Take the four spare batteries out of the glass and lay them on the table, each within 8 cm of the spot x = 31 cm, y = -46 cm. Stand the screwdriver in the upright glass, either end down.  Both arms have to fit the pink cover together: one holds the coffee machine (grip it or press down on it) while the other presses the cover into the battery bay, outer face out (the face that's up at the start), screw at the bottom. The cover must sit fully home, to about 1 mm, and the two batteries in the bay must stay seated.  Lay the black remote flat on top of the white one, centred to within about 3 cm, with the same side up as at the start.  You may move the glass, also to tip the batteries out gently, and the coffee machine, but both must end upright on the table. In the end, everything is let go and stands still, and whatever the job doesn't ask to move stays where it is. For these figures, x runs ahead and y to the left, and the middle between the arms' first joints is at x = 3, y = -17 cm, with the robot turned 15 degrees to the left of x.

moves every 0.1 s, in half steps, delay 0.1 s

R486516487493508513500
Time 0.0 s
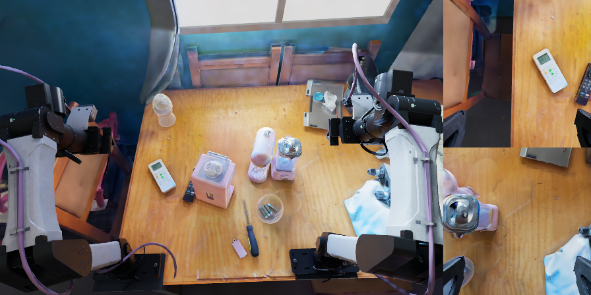C556 R581641350500588547600500500090 L408642345500590543600497507090

R471532477486516528500
R445558455471534550500
R421572436459546571500
R405582422449558581500
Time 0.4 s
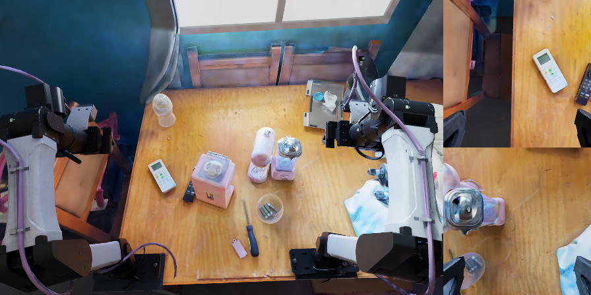C556 R578648347493592539599512490090 L408642345500590543600497507090

R395582416441564585500
R390576421434568584500
R391570425428570581500
R388568434423570576500
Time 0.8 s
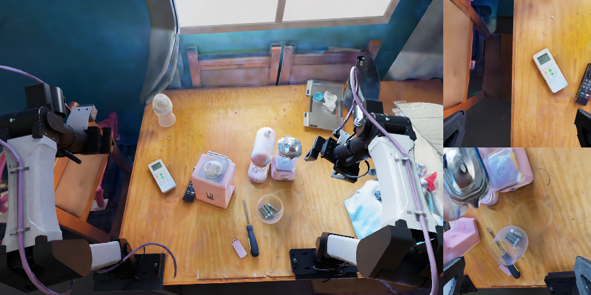C556 R565664336466593517580538454090 L408642345500590543600497507090

R389566440420570574500
R390568453414568572500
R390570462411566571500
R394564474417556566500
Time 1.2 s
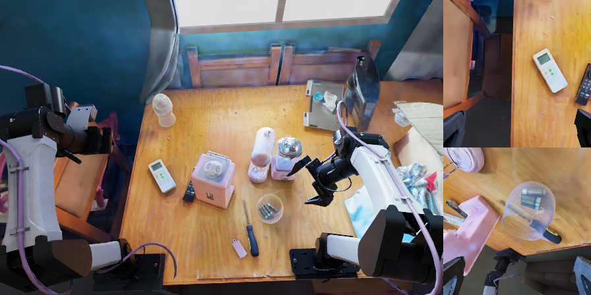C556 R550679325439579496547532418090 L408642345500590543600497507090

R401556481425550562500
R419534494444538551500
R436520501455532543500
R458500507475522530500
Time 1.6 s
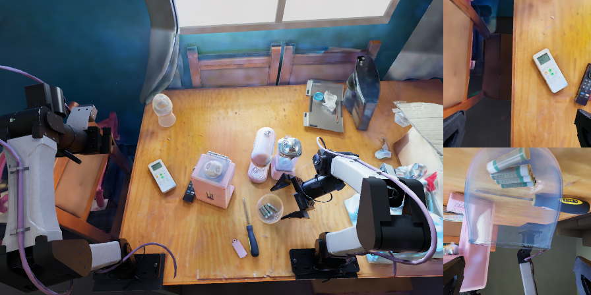C556 R538691319421560485524507403090 L408642345500590543600497507090

R474488507485514522500
R485484506490508515500
R488484500491506512500
R491486496489504508500
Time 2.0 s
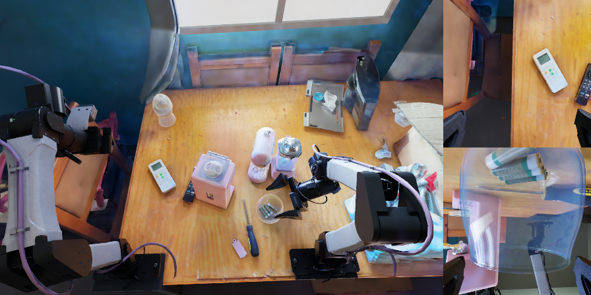C556 R533693320415551487516503401090 L408642345500590543600497507090

R492486493490504508500
R493488492492502507500
R495490491493500504500
R498494492495500503500
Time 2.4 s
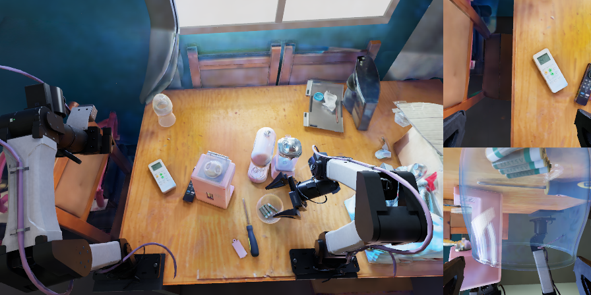C556 R533692321413548488514501401090 L408642345500590543600497507090

R499496494
hold
hold
hold
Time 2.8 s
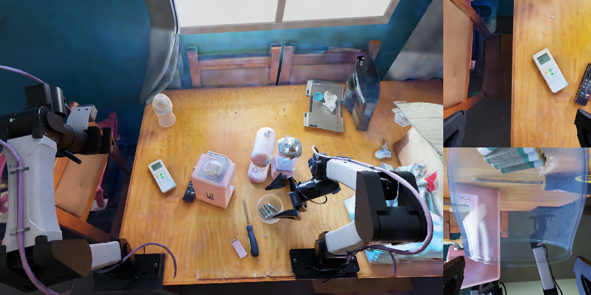C556 R532691320413547487514499401090 L408642345500590543600497507090

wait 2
R498508501
R496516502
R496524502
R496532502
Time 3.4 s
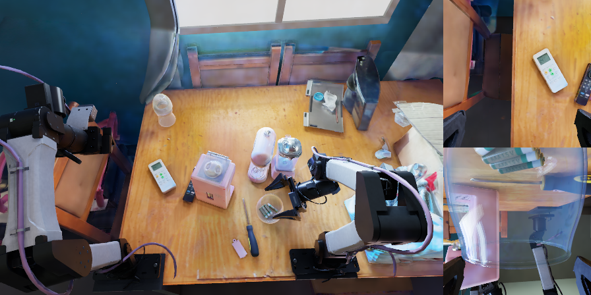C556 R532691319413547486515499401090 L408642345500590543600497507090

R500532504
R499532507
R499522507
R499516507
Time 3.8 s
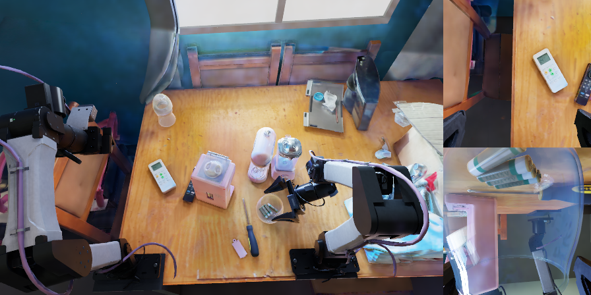C556 R532695319413547486515497401090 L408642345500590543600497507090

R501510506
R500508504
R500508504
R500506504
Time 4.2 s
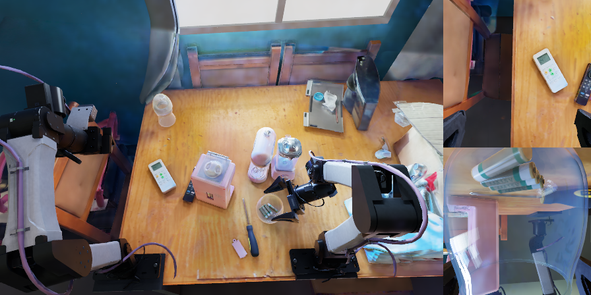C556 R532696319413547487515499401090 L408642345500590543600497507090

R499506503500500500480
R500504500500500500480
R500502500500500500490
R500502500499500498492
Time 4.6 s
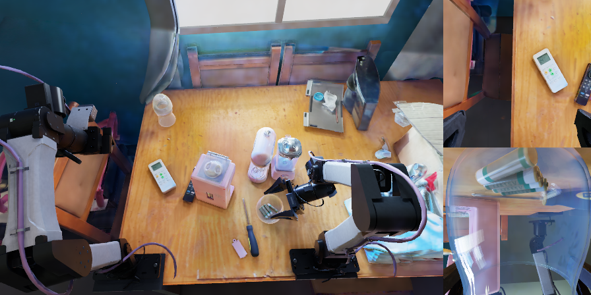C556 R532697320413547487514499401079 L408642345500590543600497507090

R500502500499500498492
R502502499499500498492
hold
hold
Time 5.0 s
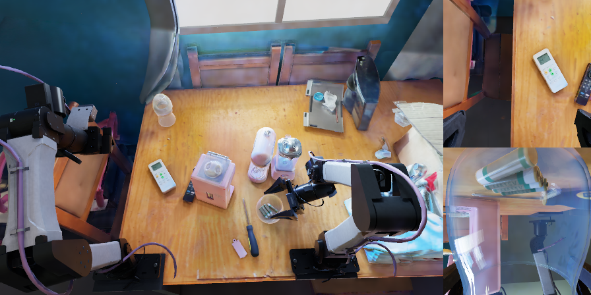C556 R532697320413547487514499401079 L408642345500590543600497507090

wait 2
R504486500503500496490
R510472501503500494490
R544458510517502472490
R576444522529502452490
R612448530539496430490
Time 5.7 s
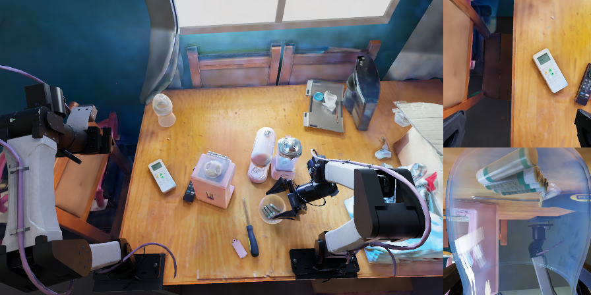C556 R535695320417554489514501401079 L408642345500590543600497507090

R633464523538486415490
R649494509528478405490
R659512506521470397490
R669520512521464393490
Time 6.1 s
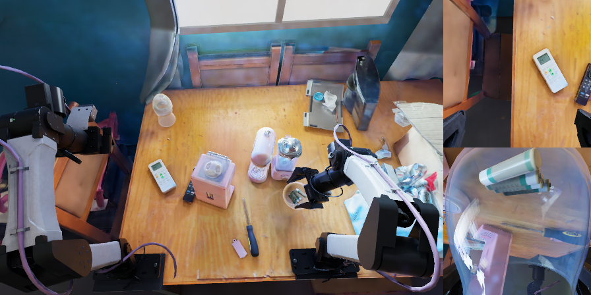C556 R554691326445583500520514403079 L408642345500590543600497507090

R678520525523460392490
R673516533524460398490
R664512540527462403490
R619514533531470410490
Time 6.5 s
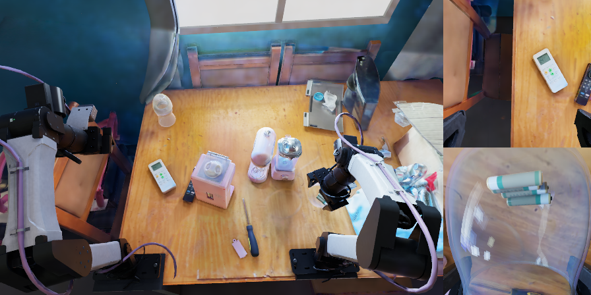C556 R573696326483598499539506408079 L408642345500590543600497507090

R579518523535480415490
R547514522543488417490
R531510531553496418490
R530500538558506423490
